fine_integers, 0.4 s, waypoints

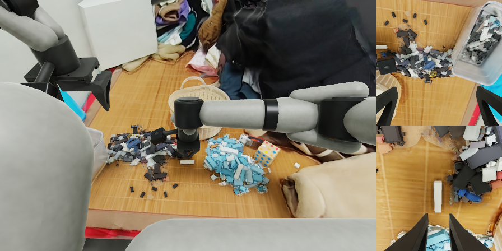R 427 64 56, 0 1 -100, 100 4 0, 23. L 363 279 311, 2 1 -100, -5 100 1, 89. Base. Camera 64 60 560, 70 1 -72, 0 -100 -1
42721,6420,5550,-21661,-22657,-13,2270,36348,27851,31139,-739,31168,100,8898,0,0,0

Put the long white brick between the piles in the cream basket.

42626,6434,5044,-21648,-22634,5,2207,36458,27955,30805,-740,31128,146,8898,-3,0,-2
